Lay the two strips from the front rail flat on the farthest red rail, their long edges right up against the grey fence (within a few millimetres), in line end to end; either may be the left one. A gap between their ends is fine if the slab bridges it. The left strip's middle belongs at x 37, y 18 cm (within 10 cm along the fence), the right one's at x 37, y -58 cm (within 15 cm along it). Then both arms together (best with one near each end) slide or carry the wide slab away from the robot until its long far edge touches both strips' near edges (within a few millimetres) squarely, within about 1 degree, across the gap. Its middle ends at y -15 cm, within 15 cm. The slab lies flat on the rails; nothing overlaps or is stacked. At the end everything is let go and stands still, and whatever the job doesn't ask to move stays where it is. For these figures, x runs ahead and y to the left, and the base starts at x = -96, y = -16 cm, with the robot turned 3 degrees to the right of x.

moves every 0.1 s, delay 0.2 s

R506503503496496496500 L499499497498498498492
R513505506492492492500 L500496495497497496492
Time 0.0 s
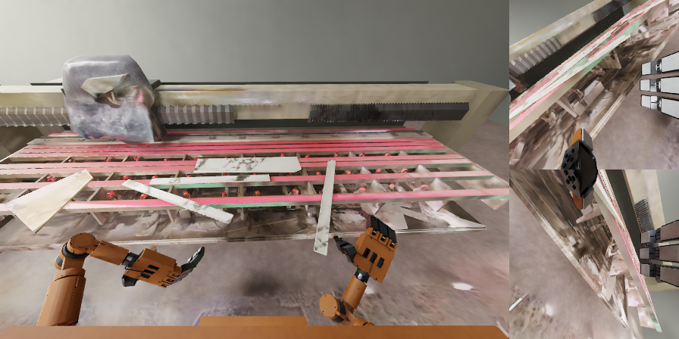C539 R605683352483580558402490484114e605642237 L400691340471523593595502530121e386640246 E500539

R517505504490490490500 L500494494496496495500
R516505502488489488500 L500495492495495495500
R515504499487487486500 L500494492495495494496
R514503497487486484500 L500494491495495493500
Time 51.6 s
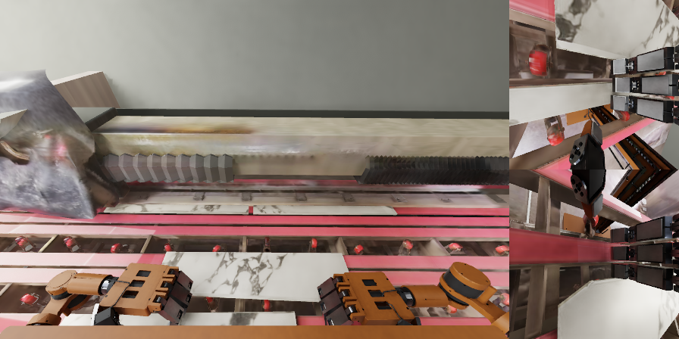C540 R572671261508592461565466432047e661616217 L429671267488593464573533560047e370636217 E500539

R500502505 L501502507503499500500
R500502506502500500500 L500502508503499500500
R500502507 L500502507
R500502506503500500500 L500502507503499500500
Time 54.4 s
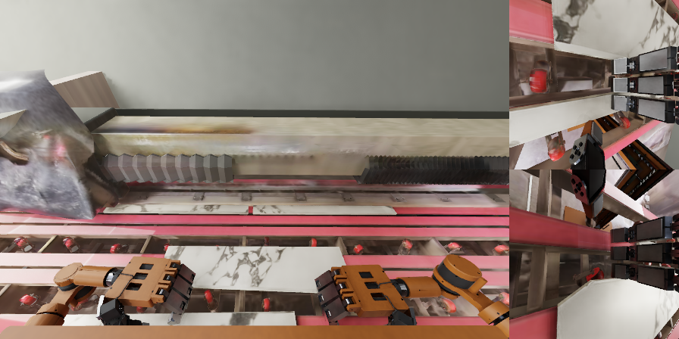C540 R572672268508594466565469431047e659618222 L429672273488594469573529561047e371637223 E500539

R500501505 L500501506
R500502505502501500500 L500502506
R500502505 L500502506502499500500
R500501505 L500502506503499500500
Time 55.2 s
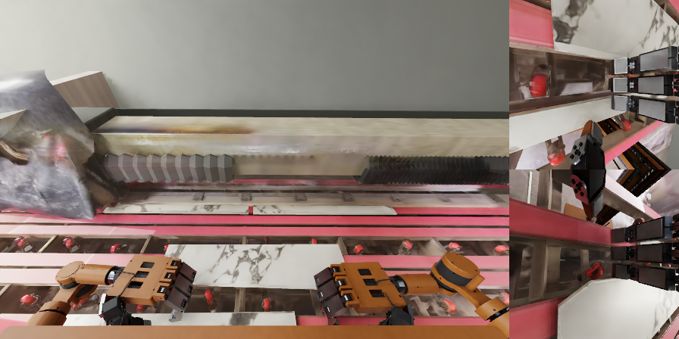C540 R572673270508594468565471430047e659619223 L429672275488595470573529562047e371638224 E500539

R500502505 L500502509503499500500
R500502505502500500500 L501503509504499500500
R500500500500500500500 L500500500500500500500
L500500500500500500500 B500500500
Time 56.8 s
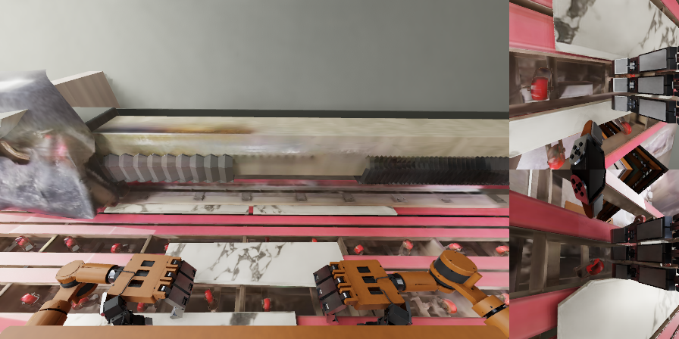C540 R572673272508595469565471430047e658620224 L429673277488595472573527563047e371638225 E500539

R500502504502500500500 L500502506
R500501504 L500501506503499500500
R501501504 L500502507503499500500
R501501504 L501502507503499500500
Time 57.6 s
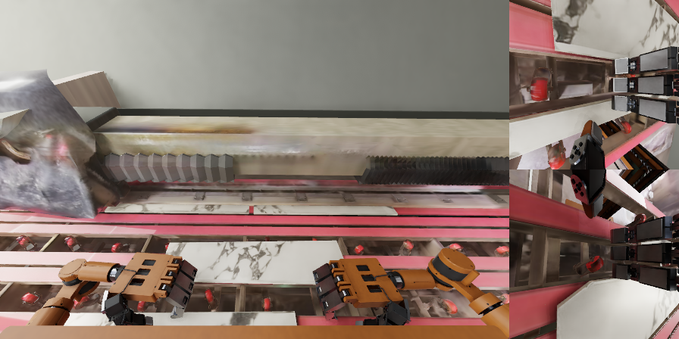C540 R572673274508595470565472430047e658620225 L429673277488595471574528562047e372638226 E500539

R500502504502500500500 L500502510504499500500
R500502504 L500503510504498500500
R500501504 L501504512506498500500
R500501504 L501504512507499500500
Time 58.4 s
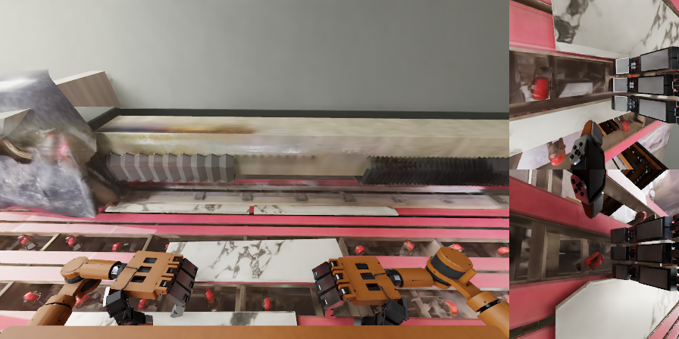C540 R572674275508596472565474429047e657621226 L429672277488594468574530561047e372638228 E500539

R500501503502500500500 L500507517511499500500
R500501502 L500507517513499500500
R500501502 L500507517513499500500
R500501502 L500508517513498500500
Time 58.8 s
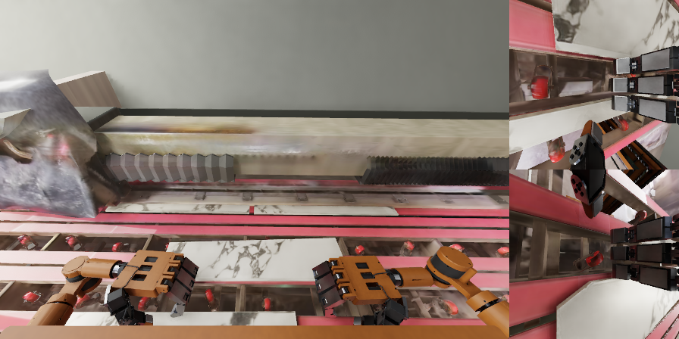C540 R572674276508596473565474429047e657621226 L429672278488593465573532560047e372638228 E500539

R500501502 L500508517513498500500
R500501502 L501508517513498499500
R500501502 L501508517513498499500
R500501502 L501508517513498499500
R500501502 L501508517513498499500
R500501499 L501508514513498499500
R500501496 L501509511513498499500
R500501494 L501509507513498499500
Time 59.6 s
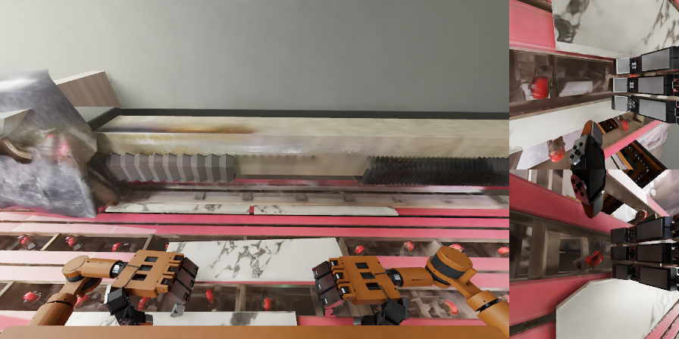C540 R572674276508596473565474429047e657621226 L429672278488593465573532560047e372638228 E500539

R500500492 L501509504513498499500
R500500491 L501510500513498499500
R500500491 L501510496513498499500
R500500491 L501511492513498499500
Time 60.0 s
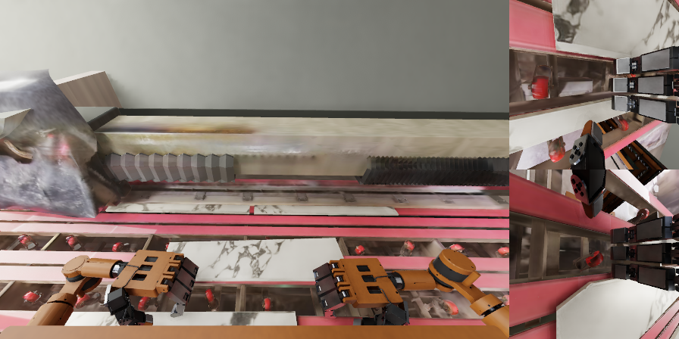C540 R572675275508597476565477427047e658620224 L429672278488593465573532560047e372638228 E500539

R501500491 L501511489513498499500
R500500490 L501512485513498499500
R500501490 L501512481513498499500
R500501491 L501512478513498499500
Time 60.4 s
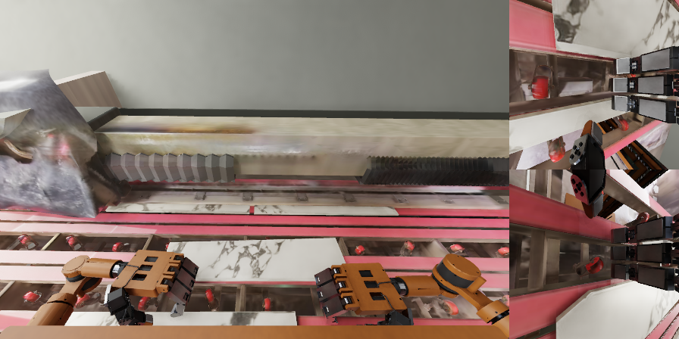C540 R572674271508597476565477427047e659619221 L429672278488593465573532560047e372638228 E500539

R500500492 L501513475513498499500
R500499495 L501513475513498499500
R500499497 L501513475513498499500
R500500498 L501512475513498499500
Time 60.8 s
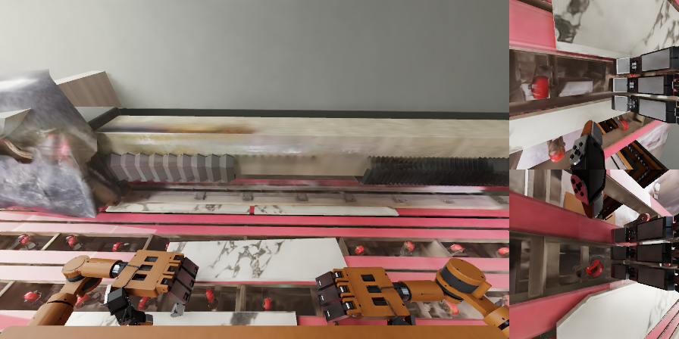C540 R572675270508597478564478426047e660618219 L429672278488593465573532560047e372638228 E500539

R500500498 L501512475513498499500
R500499497 L501513475513498499500
R500499497 L501512475513498499500
R500500497 L501512475513498499500
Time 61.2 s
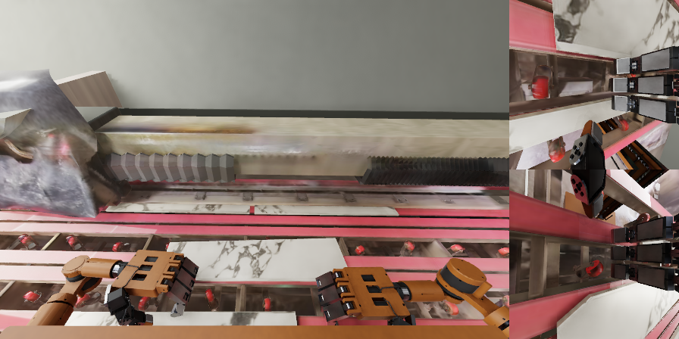C540 R572675270508597478564478426048e660618219 L429672278488593465573532560047e372638229 E500539

R500500497 L501512475513498499500
R500499498 L501513473513498499500
R500498499 L501513471513498499500
R500497499 L501513470513498499500
R500498499 L501513468513498499500
R500498499 L501513467513498499500
R500498499 L501513467513498499500
L501514465513498499500
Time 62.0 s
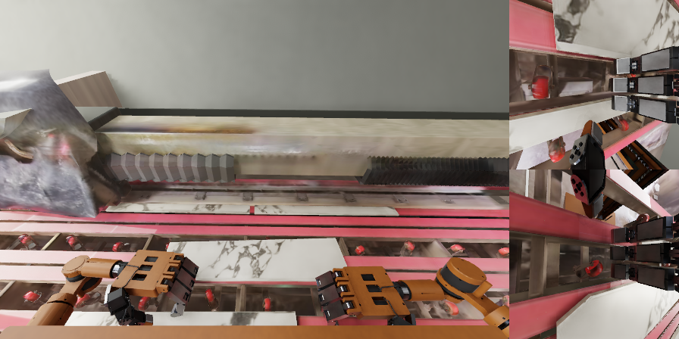C540 R572674270508597477564477426048e660617219 L429672278488593465573532560047e372638229 E500539

R500498499 L501514464514498499500
R500498499 L501514463514498499500
R500498500 L502514462514498499500
R500498500 L502515462515497499500
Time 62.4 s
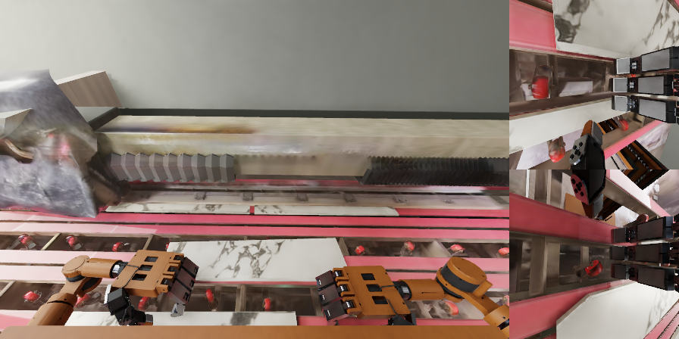C540 R572674270508597477564477427048e660617220 L429672278488593465573532560047e372638229 E500539

R500498499 L503515461516497499500
R500497499 L504515461517496499500
R500497500 L505516460518496499500
R500498500 L505516460519495499500
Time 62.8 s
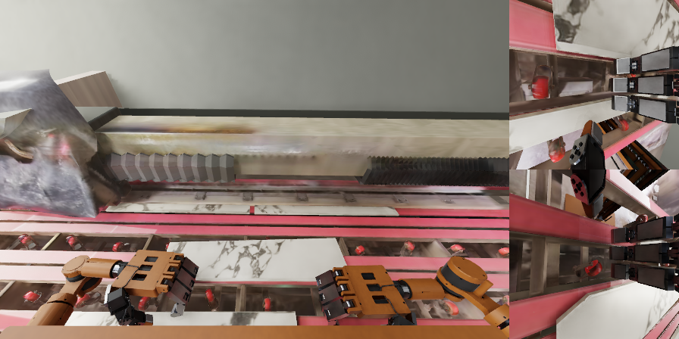C540 R572673270508597476564477427048e660617220 L429672278488593465573532560047e372638229 E500539

R500498500 L506516459520495499500
R500497501 L507517459521494499500
R500498501 L508517458522494499500
R500498500 L508517458522493499500
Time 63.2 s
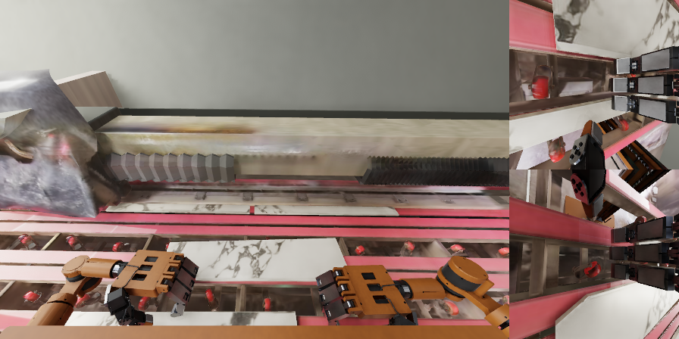C540 R572672269508597475565476427048e660617220 L429672278488593465573532560047e372638229 E500539

L508517458522493499500
L508517458522493499500
L508517458522493499500
L508517458522493499500
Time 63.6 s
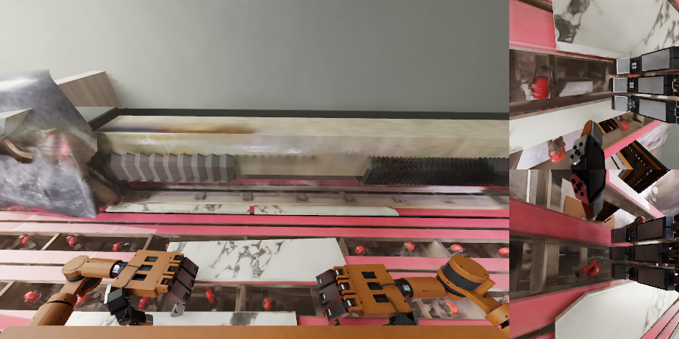C540 R572671270508597475565476427048e661617220 L429672278488593465573532560047e372638228 E500539

L508517458522493499500
L508517458523493499500
L508517458522493499500
L508517458522493499500
L508517456522494499500
L509517454522494499500
L509517452521495499500
L509517452521495499500
L510518450521495499500
L510517449521496499500
L510518448520496499500
L510518447520496499500
L510518446520497499500
L510518445520497499500
L511518444520497499500
L511518443520497499500
L511518442519498499500
L511518441519498499500
L511518440519498499500
L511518439519498499500
L512518438519499499500
L512518438519499499500
L512518438519499499500
L512518438519499499500
L512518438519499499500
L512518438519499499500
L512518438519499499500
L512518438519499499500
L512518438519499499500
L512518438519499499500
L510515444516499499500e503491426
L506506456509499499500e501495445
L501497469503500500500e498497465
L495486500489501501500e496500511
L500500500500500500500 B500500500
L500500500500500500500
L498493495490500501500
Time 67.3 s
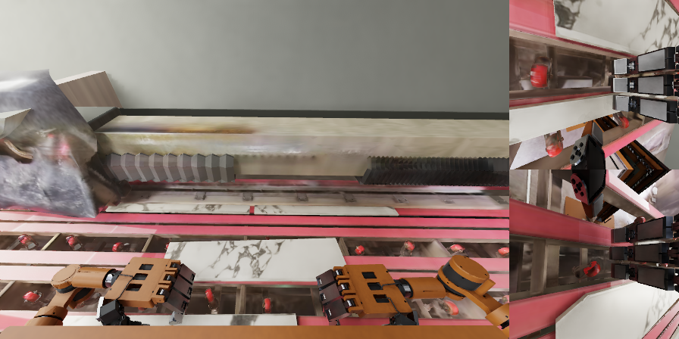C540 R572671269508596475564476427048e661617220 L430672274489596473572527564047e372638221 E500539

L499497504
hold
hold
hold
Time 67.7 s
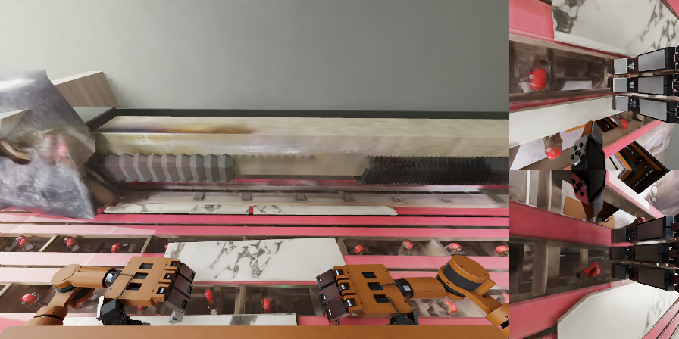C540 R572671269508596475565476428048e661617220 L430671273489594469572529563047e372638221 E500539

L500501503
L500501506501500500500
L500501508
L500502509502499500500
L500501508
L500500505
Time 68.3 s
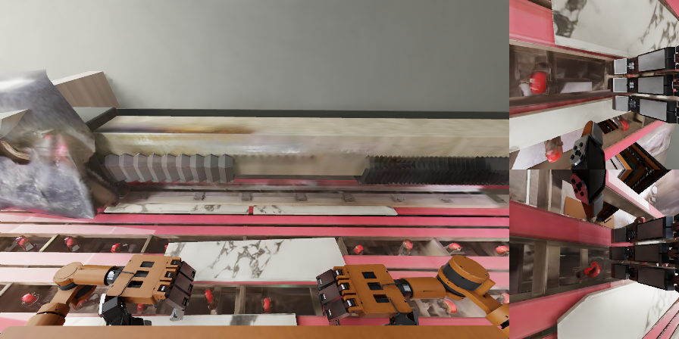C540 R572671269508596475565476428048e661617220 L430671275488594469572529563047e372638223 E500539

L500500505
L500501505
L500500504
L500500504
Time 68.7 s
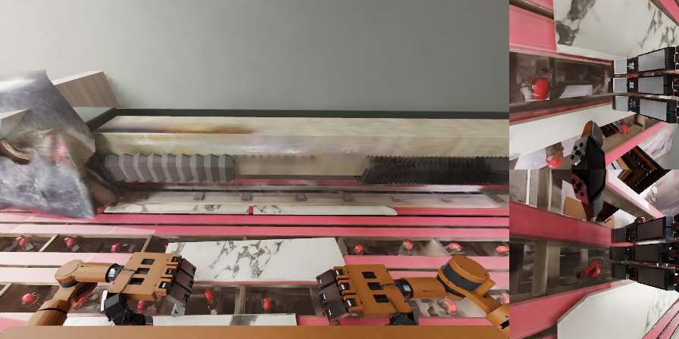C540 R572671269508596475565476428048e661617220 L429672277488595470572529564047e372638225 E500539

L501501505
L501501506
L500501506
L500500506
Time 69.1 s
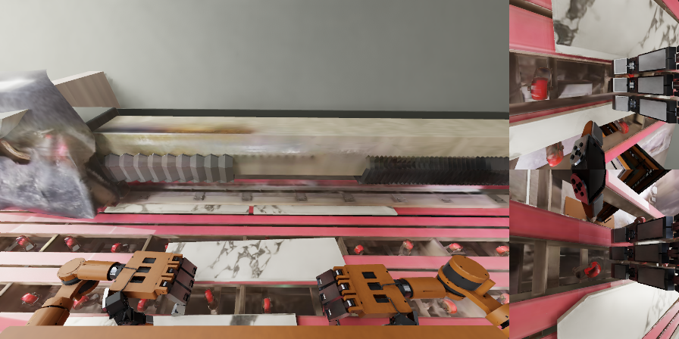C540 R572671269508596475565476428048e661617220 L429672278488594469572530563047e372638226 E500539

L500501507
L500501507
L500501507
L500501507
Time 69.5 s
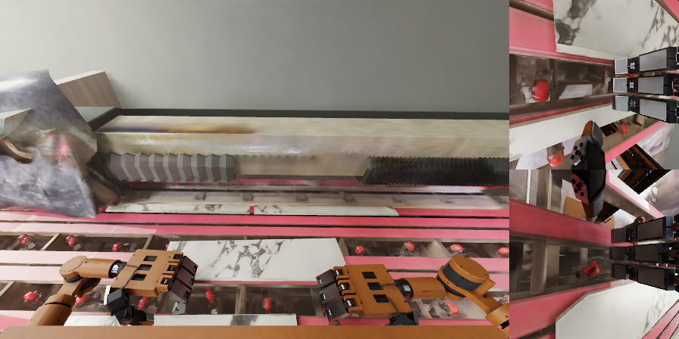C540 R572671269508596475565476428048e661617220 L429671279488594469572530562047e372638228 E500539

L500501507
L500501507
L500501506
L501501506
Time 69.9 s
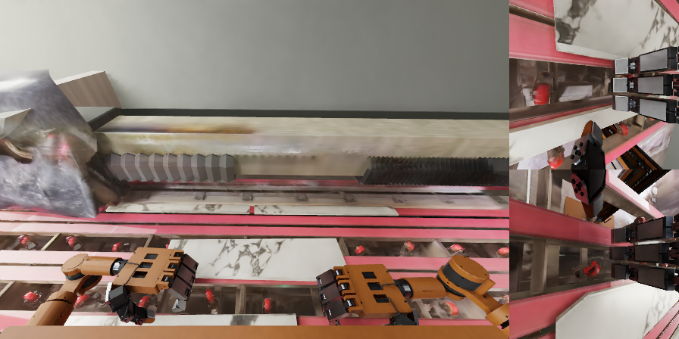C540 R572671269508596475565476428048e661617220 L429671281488594468572530562047e372638229 E500539

L501501505
L500501504
L500501503
L500501503
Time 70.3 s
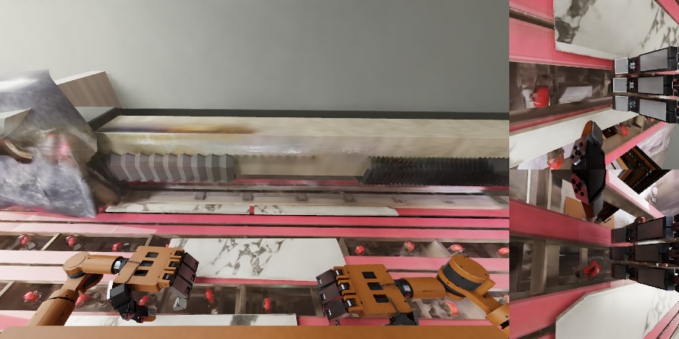C540 R572671269508596475565476428048e661617220 L430671282488594468572530562047e373638230 E500539

L500501503
L500501503
L500501503
L500501503
R500499500 L500501502
R500498500 L500500500
R500493501 L500494496
R500489502 L500489494
R503489510501503500500 L497485500501497499500
R506489516501506500500 L495483507502494499500
R510493526502511500509 L490490520503489500510
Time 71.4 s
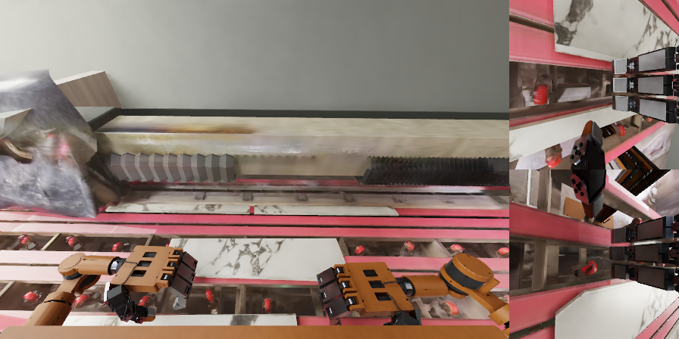C540 R572668271508597475564476427048e662616220 L430668281489595471571528564047e372638228 E500539

R513499534503514500509 L486498529504485500510
R515501536503516501509 L485500533504483499508
R515501537503516501509 L485501534504483499509
R515501537503516501509 L485501534504483499508
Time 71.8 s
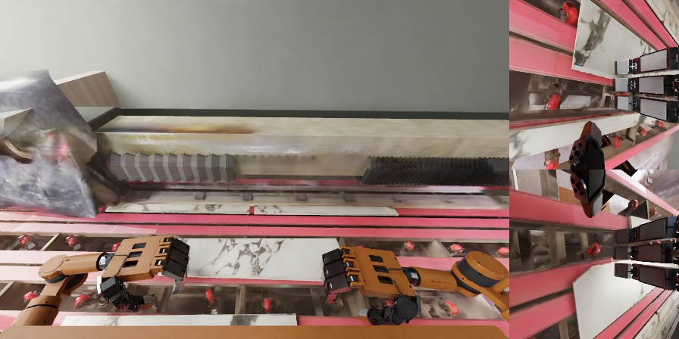C540 R576665283503598478551480416060e663613218 L425665291494596474559524577060e372638225 E500539

R515501537503517501508 L485501533504483499509
R514500537503517501509 L485501534505483499509
R514501537503516501508 L485501534504483499509
R515501537503516501509 L485501534504483499508
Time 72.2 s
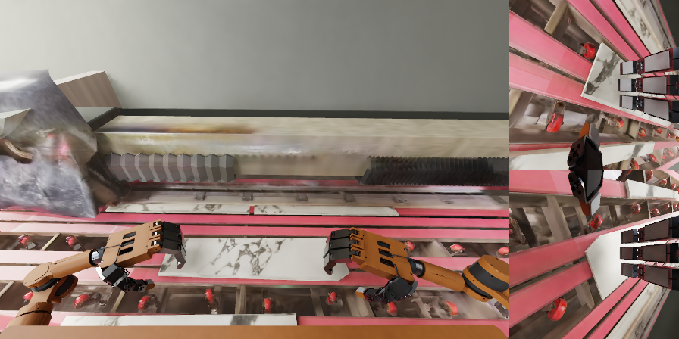C540 R583666300497599483528485405076e662613215 L418665306501598480537518591075e376640223 E500539

R515501537503516501508 L484501534504484499509
R514500538503517501509 L485501534504484499509
R514501538503517501508 L485502534504483499509e525505505
R514501537503516501509 L485501534504483498509e528505506
